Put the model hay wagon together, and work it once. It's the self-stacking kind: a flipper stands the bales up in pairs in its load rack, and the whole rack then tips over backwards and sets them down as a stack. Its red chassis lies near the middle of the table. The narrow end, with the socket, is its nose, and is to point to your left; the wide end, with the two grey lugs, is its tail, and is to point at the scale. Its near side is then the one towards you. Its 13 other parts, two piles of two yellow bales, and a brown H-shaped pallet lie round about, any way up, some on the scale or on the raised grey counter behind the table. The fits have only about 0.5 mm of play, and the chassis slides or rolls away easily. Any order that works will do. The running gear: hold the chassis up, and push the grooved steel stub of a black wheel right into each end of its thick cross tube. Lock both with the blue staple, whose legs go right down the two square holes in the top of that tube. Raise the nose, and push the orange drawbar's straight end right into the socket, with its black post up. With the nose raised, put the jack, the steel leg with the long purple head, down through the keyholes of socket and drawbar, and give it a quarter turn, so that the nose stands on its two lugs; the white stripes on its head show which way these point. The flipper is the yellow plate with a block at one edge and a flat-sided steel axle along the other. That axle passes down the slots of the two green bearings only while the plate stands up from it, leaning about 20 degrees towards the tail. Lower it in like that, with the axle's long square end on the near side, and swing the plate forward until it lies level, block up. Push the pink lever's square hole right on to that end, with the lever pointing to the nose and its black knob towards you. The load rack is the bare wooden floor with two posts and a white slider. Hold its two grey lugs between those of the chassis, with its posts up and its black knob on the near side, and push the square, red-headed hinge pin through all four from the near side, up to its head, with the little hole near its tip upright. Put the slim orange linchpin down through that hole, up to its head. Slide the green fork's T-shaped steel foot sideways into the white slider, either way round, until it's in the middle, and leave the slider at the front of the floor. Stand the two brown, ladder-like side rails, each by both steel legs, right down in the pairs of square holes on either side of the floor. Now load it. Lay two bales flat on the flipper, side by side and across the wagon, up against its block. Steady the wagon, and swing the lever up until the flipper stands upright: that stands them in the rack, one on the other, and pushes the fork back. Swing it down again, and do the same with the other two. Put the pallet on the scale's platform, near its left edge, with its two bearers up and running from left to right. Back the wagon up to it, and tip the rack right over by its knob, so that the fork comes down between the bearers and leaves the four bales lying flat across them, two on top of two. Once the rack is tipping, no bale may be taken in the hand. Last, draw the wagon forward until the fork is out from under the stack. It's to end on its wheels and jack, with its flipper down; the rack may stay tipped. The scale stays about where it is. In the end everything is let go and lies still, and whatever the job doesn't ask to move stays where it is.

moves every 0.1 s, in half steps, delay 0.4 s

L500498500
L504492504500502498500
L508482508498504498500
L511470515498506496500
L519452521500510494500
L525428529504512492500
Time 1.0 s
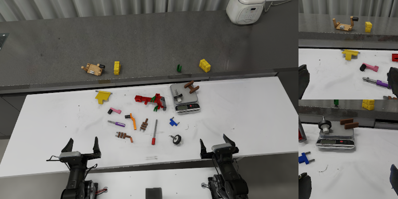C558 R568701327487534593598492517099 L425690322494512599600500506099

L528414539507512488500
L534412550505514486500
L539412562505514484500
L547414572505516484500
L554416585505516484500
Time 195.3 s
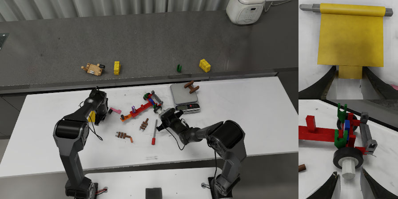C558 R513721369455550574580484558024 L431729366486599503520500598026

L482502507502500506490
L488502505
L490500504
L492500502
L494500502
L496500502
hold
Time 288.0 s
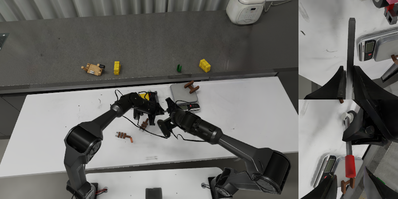C558 R522684352487578561446443562033 L514702360563576515504478597008

R504500498
hold
hold
hold
hold
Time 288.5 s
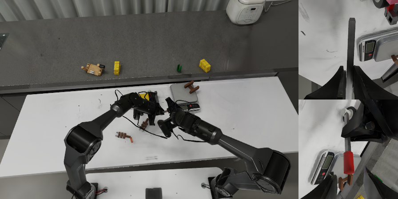C558 R523684352489577562445443561033 L514702360563576515504478597008

R499510512
R499518520
R497520522
R497522522
R495520522
R495518520
R495516518
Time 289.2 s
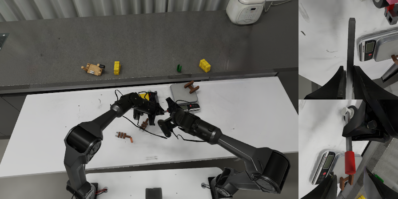C558 R523686354489578562445443562033 L514702360563576515504478597008

R495516518
R495516518
R495514516
R495510512
R498506508
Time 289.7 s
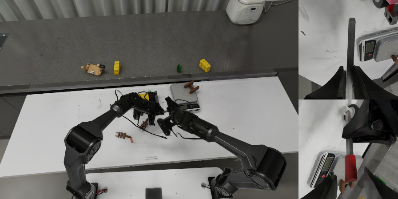C558 R523689356490578562445444562033 L514702360563576515504478597008

R498504508500502502467
R498504506500502502467
R500502506500502502482
R500502506500502502485
R500502506500502502485
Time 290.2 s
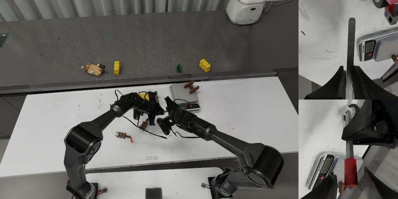C558 R522690357490578562445444561025 L514702360563576515504478597008

R500502504500502502485
hold
hold
hold
hold
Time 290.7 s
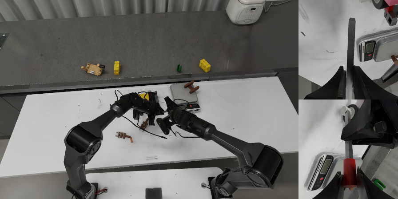C558 R522691358489578562445443561015 L514702360563577515504478597008

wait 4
L502500500500500500516
L502500500500500500516
L500500500500500500511
R496496496
R494496496500494498490
R496496496500494498490
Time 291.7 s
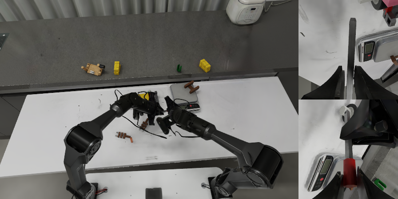C558 R523691359490578562447443563015 L514702360563577515504477597022

R496496496 L494492498
R496496496 L486484495
R496496496 L474470493
R496496498 L464464492
R498496498 L462470494
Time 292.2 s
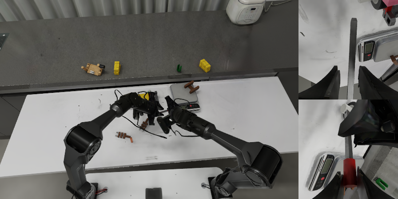C558 R523691359490578562446444562015 L514702360563576515504477597023

R498496500 L466480494
R498496500 L476496497496500504500
L484506499496500504500
L490510500
L494510502
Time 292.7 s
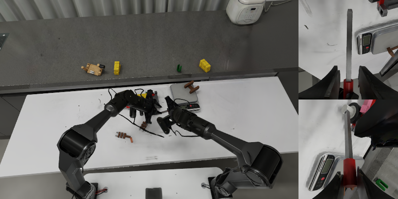C558 R523691359490578562445444562015 L509693358564575515505476597023

L494510504
L494508504
L496508502
L498508500
L500506500
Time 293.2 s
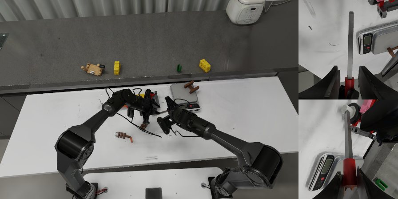C558 R523691358490578562445444562015 L508693358563576514506477597023

L500506500
L500506500
L500504500
L500504500
L500504500
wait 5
L488500505510502504513
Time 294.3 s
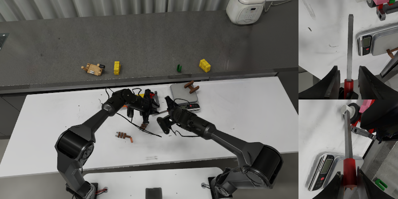C558 R523691359490578562445444562015 L508694358563576514505477597023

L473500513518506509513
L455496526529508515506
L442488539541512518500
L434482549547512522500
L429480553549512524500
L427480557547512526500
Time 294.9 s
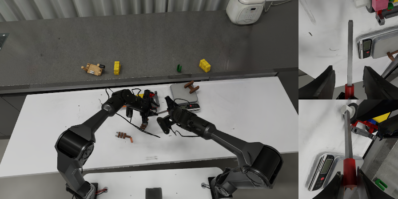C558 R523691359490578562445444562015 L505695359561578515507475597035

L425480560547512526500
L448482546535510520500
L446480547535510520500
L439478553537508524500
L450476546533508520500
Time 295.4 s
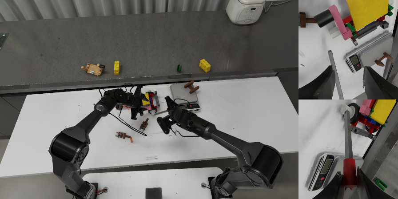C558 R523691359490578562445444562015 L491695369550581532522452585035

L441474553535506522500
L435472557537508526500
L441470553535508524500
L437468559537508526500
L433464565539508528500
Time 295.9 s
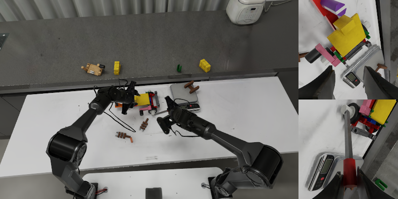C558 R523691359490578562445444562015 L480694376542581542533444576035

L437464563537508526500
L433464565537506530500
L429466567535506532500
L433468565535506532500
L429468567535506532500
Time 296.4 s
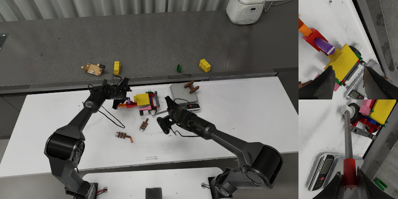C558 R523691359490578562445444562015 L468693384532579552545439565035

L425466568534506534500
L423462568532506534500
L421460568532506536500
L419458568532506536500
L417458568532506538500
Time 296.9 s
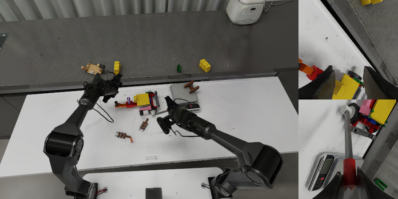C558 R523691359490578562445444562015 L456692392522577560556440557035

L415456566532506538500
L413456566532506538500
L411454566532506540500
L435454553529506531500
L435452551527506531500
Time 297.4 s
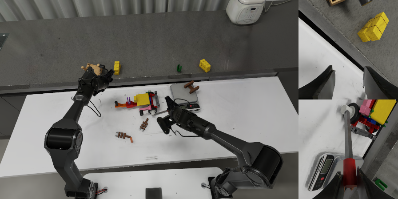C558 R523691359490578562445444562015 L441691402511574567568445550035

L429450555526506533500
L417450560528504537500
L436450549527504531500
L436452549527504531500
L431452551526504533500
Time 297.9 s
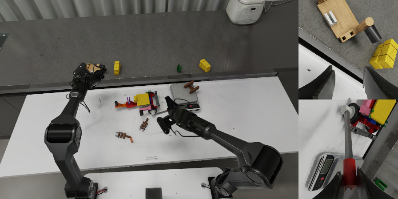C558 R523691359490578562445444562015 L426692410500570571577455544035

L427452555526504533500
L440448545525504529500
L452450542525506527500
L462450540525506525500
L464450540525506523500
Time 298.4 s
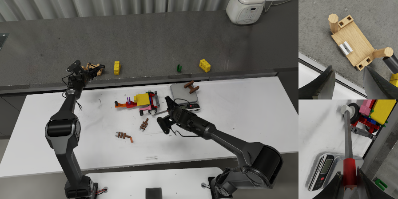C558 R523691359490578562445444562015 L413695417491567574583464543035

L468448537523506521500
L474442531523506521500
L480438531523504519500
L484438531523504517500
L484440531523504515500
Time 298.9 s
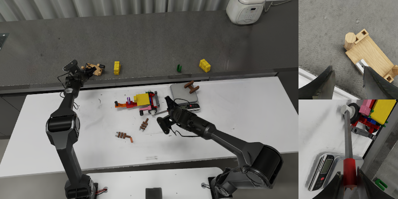C558 R523691359490578562445444562015 L406699421487565575586469542035

L484442531523504515500
L484440531523504515500
L487436527523504515500
L489430525523504513500
L491428524523504513500
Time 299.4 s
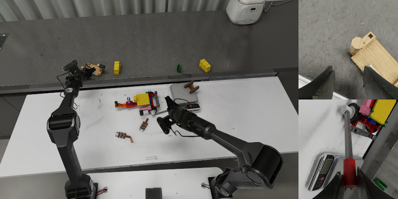C558 R523691359490578562445444562015 L404701423485565574586472542035

L491426522523504513500
L491426522523504513500
L491428522523504513500
L493434518521504513500
L497448512516504511500
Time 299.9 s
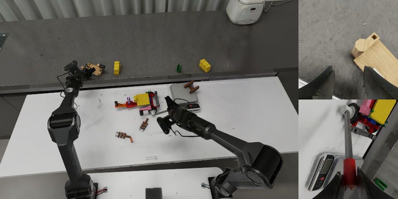C558 R523691359490578562445444562015 L403702424485565575586472542035

L500462506510502506500
L500480502506502502500
L500492500
hold
L500504500
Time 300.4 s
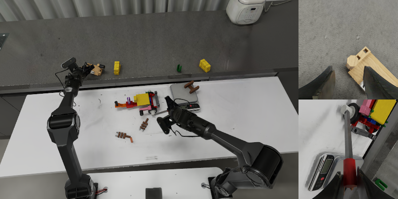C558 R523691359490578562445444562015 L402696426483558580588473538035

L502504500
L500506498
L500504498
L500504498
L500504500
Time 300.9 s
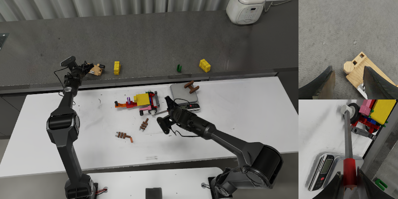C558 R523691359490578562445444562015 L402693427483556581589474536035

L500504500
L500504498
hold
L502514510
L503518518
L503520522
L503524522
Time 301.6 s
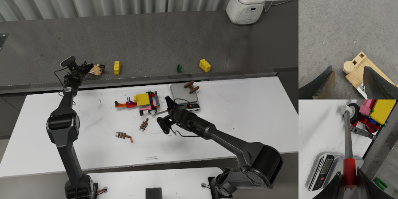C558 R523691359490578562445444562015 L402694427483556581589473537035

L503522522
L503518520
L503512516
L501510516
L501510518
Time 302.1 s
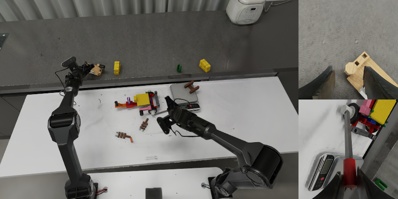C558 R523691359490578562445444562015 L401697429483556581589473537035

L501512518
L503510514
L504506510
L506502506
L506500506
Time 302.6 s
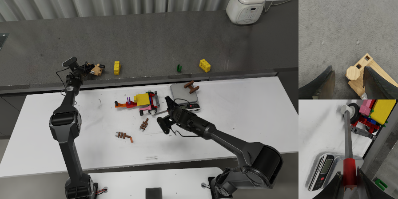C558 R523691359490578562445444562015 L401699431483556581589473537035

L504498506502500498465
L504500506502500500465
L504500504502500500480
L504502502500500498487
L504500502500500500487
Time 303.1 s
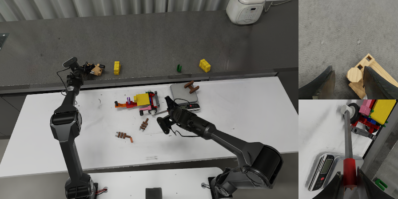C558 R523691359490578562445444562015 L401700432483556581589473537020

L504502502500500500487
L504502500
hold
hold
hold
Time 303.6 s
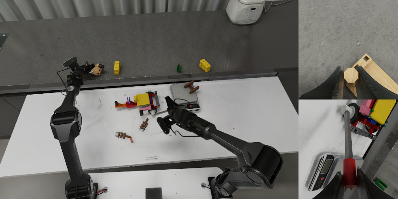C558 R523691359490578562445444562016 L400700433483556581589473538014

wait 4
R504508494498506510490 L500486498
R507516488493512520490 L500470498
R507526480489518529490 L510448494498504502490
R507534478486522535490 L520424491500508504490
R505532480486522533490 L537410486502512508490
R501530482486520531490 L551402480504516508490
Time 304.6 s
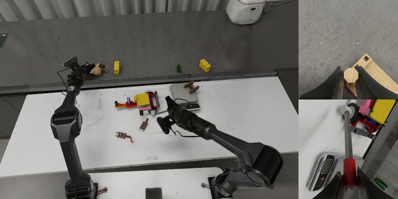C558 R523691357488578561449442564016 L401700432483556581589473538014

R499524484489518529490 L555406479504516508490
R497524486491518530490 L563418477502520508490
R495524486491518530490 L569430475500522508490
R493522486489518529490 L571438475498522508490
R493520486488518531490 L577448476498524510490
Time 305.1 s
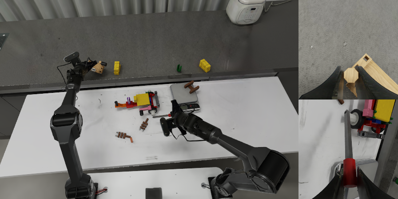C558 R524697353481580557471440575016 L408689430487558581592478531014

R491520488488518531490 L581454476498524510490
R491520488488518531490 L581460476498526508490
R489518487488518531490 L583470474496526508490
R489516487488520531490 L585476474496526508490
R488516489490520532490 L585480474496526508490
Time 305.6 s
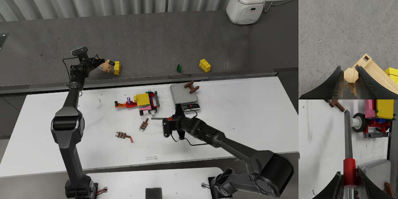C558 R524700349474580554490442581016 L424680426496559580598485516014

R488514491490520534490 L585486474494526508490
R486514491488520533490 L583492474494526506490
R486512491488520533490 L581494474494526506490
R486510493488522533490 L583498474494528506490
R488510493490522534490 L583500472494528506490
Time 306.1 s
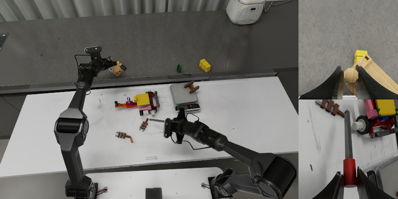C558 R524704346468579552509448585016 L441678422507563577600491498014

R488508495490522534490 L583504472494526506490
R488508495488522533490 L582514470492526506490
R488506497488524533490 L582520470492526504490
R488504499490524532490 L579524472490526504490
R490504502490524532490 L578532470490526506490
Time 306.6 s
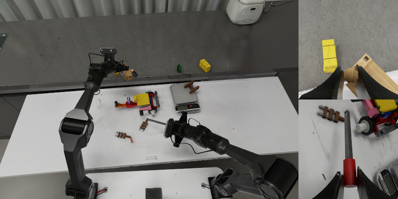C558 R522706343461577551526456586016 L457680418517567572598496481014

R488504501490524534490 L578542468488526505490
R488502499490524534490 L576544468488524505490
R488502499492524534490 L576548466488524505490
R490500502492524534490 L574550463486524505490
R490500502492524532490 L572550463486524505490
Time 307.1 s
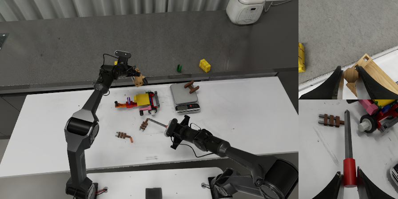C558 R522708341456575550544469585016 L473683413526570566593500464014

R490500504490524534490 L568556463486524503490
R490500504490526536490 L564556465488522503490
R492498504492524532490 L552550468490518502490
R492500504490524534490 L539548474490512502490
R492500504490526538490 L529548477490510502490
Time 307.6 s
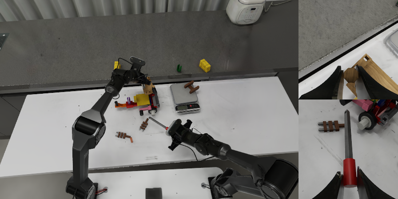C558 R521710339451571551562486578016 L490693406533576556585502447014

R494502504486532541490 L517536485492506500490
R494502504488532541490 L507524488492504500490
R498504506486534541490 L502514490494500498490
R502504508486536541490 L500512492494500498490
R504504510488536541490 L500510492494500498490
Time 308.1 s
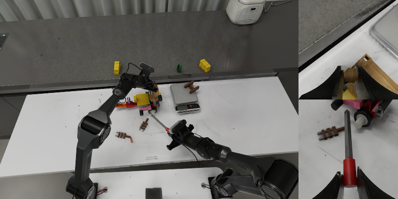C558 R521711338447566554574504568016 L497699402536578551580503440014

R504502510488536539490 L500508490494500498490
R507502512490536540490 L500508492494500498490
R509502514490536540490 L498506494
R511502515490536540490 L498502496
R511502515492536540490 L496502498
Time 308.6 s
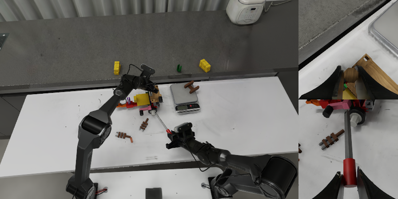C558 R521713336444559558582529549016 L498701402536578550579502439014

R511502517494536540490 L496502498
R511502517494536540490
R509502516498528532490
R507504516501520524490
R505504516503514520490
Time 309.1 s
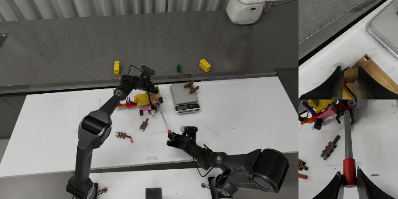C558 R522715336444552565579556523016 L499702401537579549579500439014

R503500514505510514490
R504494510508506508490
R506490510510504504490
R506490508510502502490
R506490508510502502490
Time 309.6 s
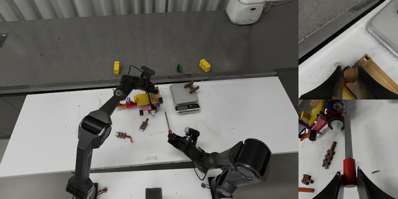C558 R522718337445548569572569509016 L498702401537579548579500439014

R506490508510502502490
R504490508510502502490
R502492506508502502490
R502494504
R502496504
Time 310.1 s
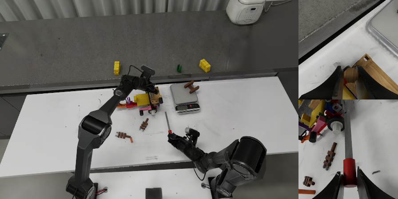C558 R522718337445547570571570509016 L498702401537579548579500439014

R504498502
hold
hold
hold
hold
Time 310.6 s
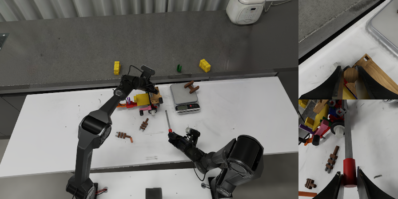C558 R522717338445543571570571511016 L498702401537579548579500439014

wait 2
L498500502508500502490
L496500504518498505490
L496502506518498503490
L502500508514500503490
L506500506508500500490
L508502504
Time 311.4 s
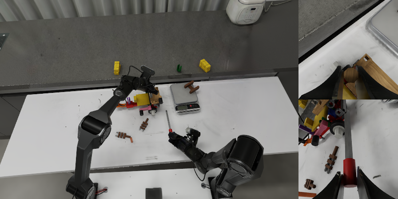C558 R522717338445543572570570511016 L497703400536579550579502439014

L506502502
L506498502
L506496500
L506496500
L506496498
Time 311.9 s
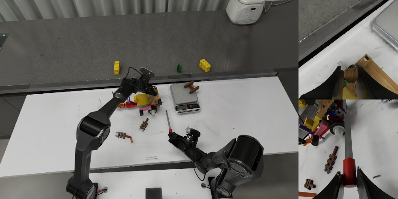C558 R522717338445543572570570511016 L497704401535577553580505440014

L506496498
L506498502502500500490
L504500504
L504502506500500500490
L504502506498500500490
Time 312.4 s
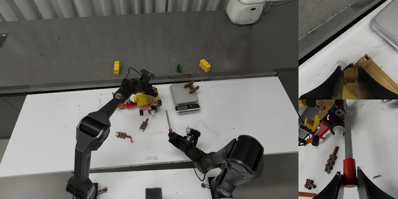C558 R522717338445543572570571511016 L497705400535577553580505440014

L504504506496500500490
L502508508
L502512508494500500490
L502516510494500500490
L501516512492500500490
L499516512492500500490
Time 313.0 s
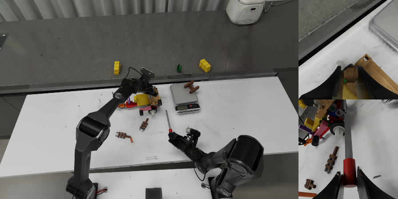C558 R522717338445543572570571511016 L497704400536577552579504439014

L500514510
L500512508
L500510508
L500510506
L500510506
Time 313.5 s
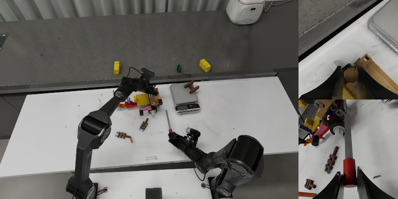C558 R522717338445543572570571511016 L498705400537579548580500439014

L498510506
L498508504
L498506502
hold
L500492500
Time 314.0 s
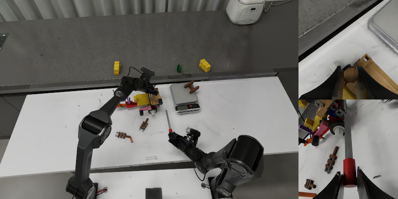C558 R522717338445543572570571511016 L498705401536580548579500439014

L500494500
L500494500
L500494500
L500494500
L502494500
L500494500
L502496500
L504500500
L506504500
L506508500
L504510500502500502490
L500514502
L498518504
L498516504
L498514504
L498514502
L500514502
